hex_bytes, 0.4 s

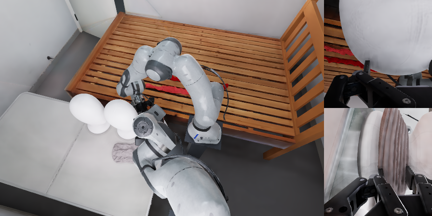R -87 1029 468, 38 28 -88, 11 -96 -26, 35. L -66 808 410, -1 86 51, -100 0 -3, 87. Camera 1290, 0 86 51, 100 0 0

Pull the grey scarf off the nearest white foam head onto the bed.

8097FB7AA7EF8127F6FFF800800800800800800017
